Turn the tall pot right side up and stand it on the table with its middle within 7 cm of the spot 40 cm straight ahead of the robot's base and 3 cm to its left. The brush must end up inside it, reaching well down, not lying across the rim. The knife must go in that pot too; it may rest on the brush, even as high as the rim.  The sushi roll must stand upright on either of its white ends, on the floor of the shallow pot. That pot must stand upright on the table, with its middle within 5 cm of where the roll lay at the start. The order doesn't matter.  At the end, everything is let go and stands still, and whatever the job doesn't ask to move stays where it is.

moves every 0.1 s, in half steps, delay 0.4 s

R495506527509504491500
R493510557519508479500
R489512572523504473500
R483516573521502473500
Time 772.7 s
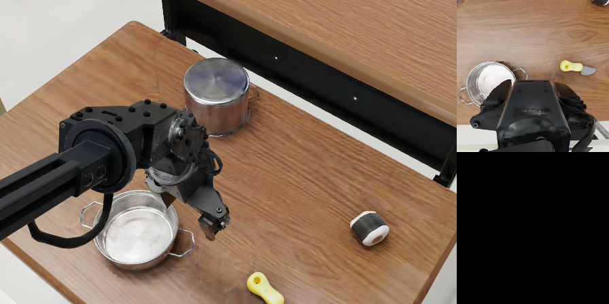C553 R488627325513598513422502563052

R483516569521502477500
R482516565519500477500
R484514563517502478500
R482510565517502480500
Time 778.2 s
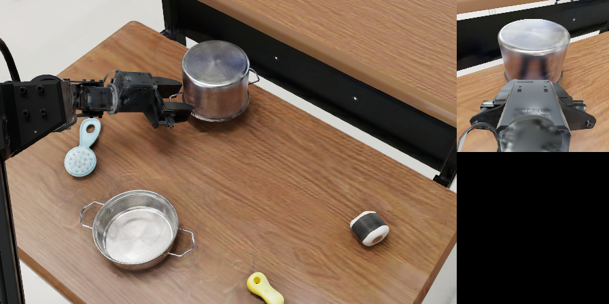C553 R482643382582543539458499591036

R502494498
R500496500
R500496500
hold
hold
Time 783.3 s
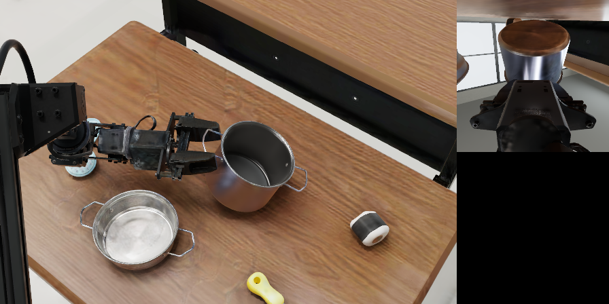C553 R495634352599492488488497401036

R502506500
R500506500
R502506500
hold
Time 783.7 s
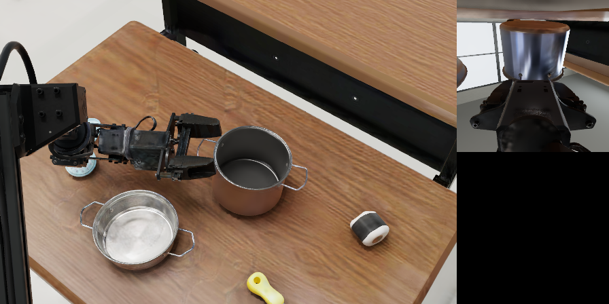C553 R495634352599492488487498401051

hold
hold
hold
hold
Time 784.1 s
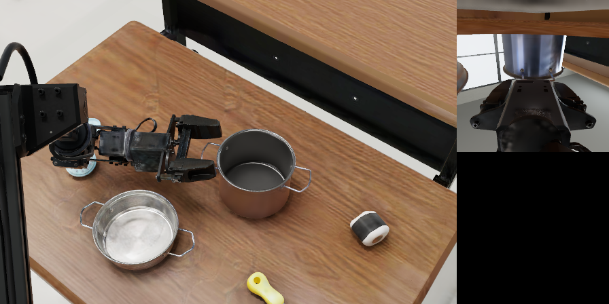C553 R495635352599492487487498401051

R480484503
R458466505
R472460502503506504500
R490458497507508509500
R524458487510518513500
R548458482510524517500
R542470484508518511500
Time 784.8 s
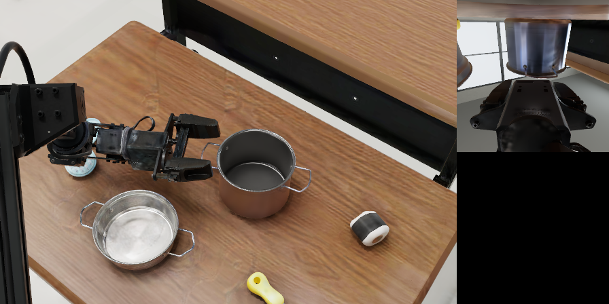C553 R492632352599493485485499401051

R550474481510520513500
R556478479511522519500
R544478484510518513500
R554482481510520513500
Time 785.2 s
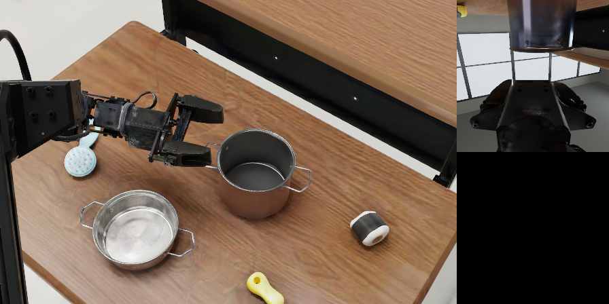C553 R497624349596501472472504404051

R560490478511522519500
R550490483510518515500
R554494479510520513500
R560502478510522517500
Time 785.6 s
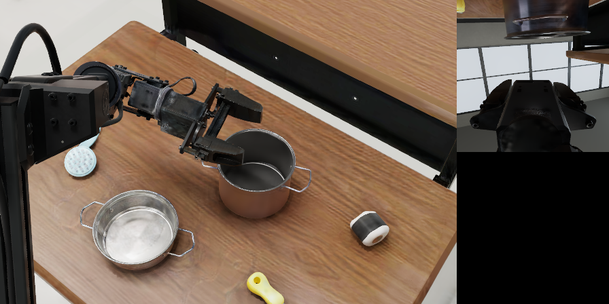C553 R506622345591512460459506409051

R548500484508518513500
R552510481510522515500
R556526479513524521500
R541520487508516513500
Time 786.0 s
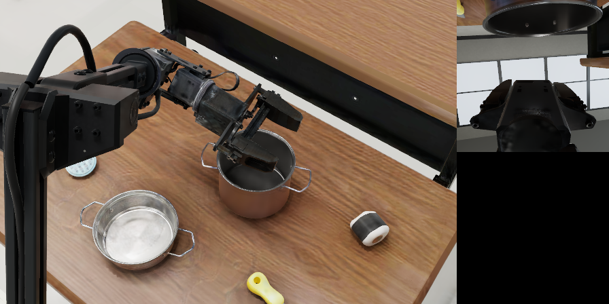C553 R516622342582525449446507416051

R542532482506518513500
R542548484509522519500
R533538490508516513500
R532536486506516511500
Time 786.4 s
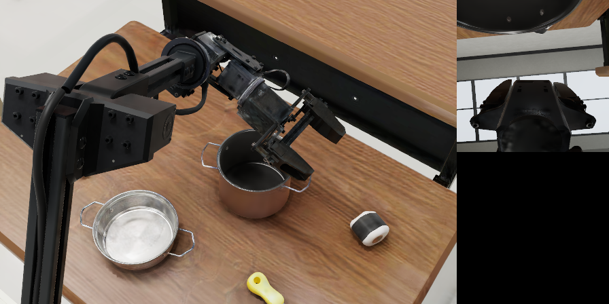C553 R526624337571536440433509426051

R529540488508516513500
R529542490506514513500
R523530491504510512500
R517524494503508510500
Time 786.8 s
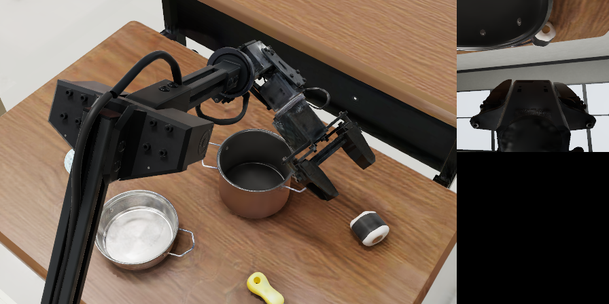C553 R532631335559546434423506436051

R516520496505508507500
R514520496503506508500
R512518496503504506500
R510514497503504506500
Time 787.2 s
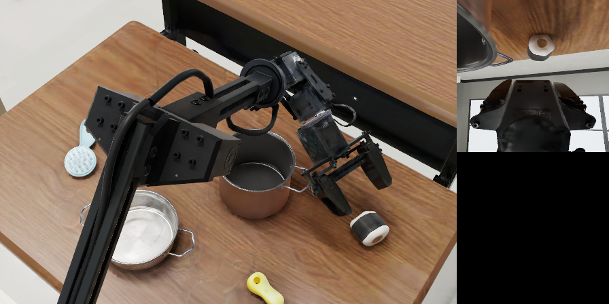C553 R536637334550552431418503443051

R508514499503504506500
R510514497501504506500
R508514497501504506500
R504508497
